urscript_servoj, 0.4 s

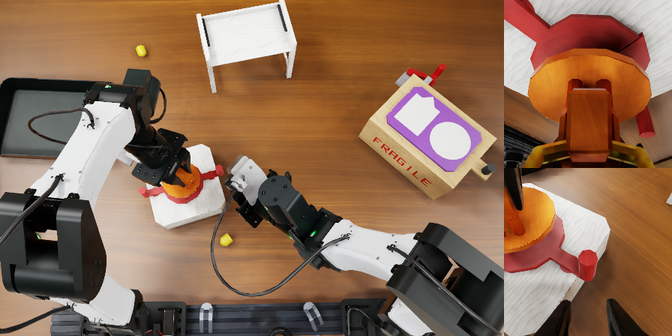R joints 49 93 29 32 3 -2, 262 52 81, 58 61 -54, 75 -66 4, 26. L joints -6 101 72 -70 21 -68, 265 155 106, -19 -35 -92, 88 -47 -1, 25. Camera 29 22 903, 30 0 -95, -1 -100 0
servoj([0.8621, 1.6185, 0.5054, 0.5541, 0.0477, -0.0404]) # right
rq_move(187) # right
servoj([-0.0976, 1.7629, 1.2507, -1.2161, 0.3726, -1.1815]) # left
rq_move(189) # left

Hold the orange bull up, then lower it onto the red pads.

servoj([0.8621, 1.6173, 0.5084, 0.5541, 0.0477, -0.0404]) # right
rq_move(185) # right
servoj([-0.0986, 1.7691, 1.2334, -1.2036, 0.3724, -1.1735]) # left
rq_move(222) # left
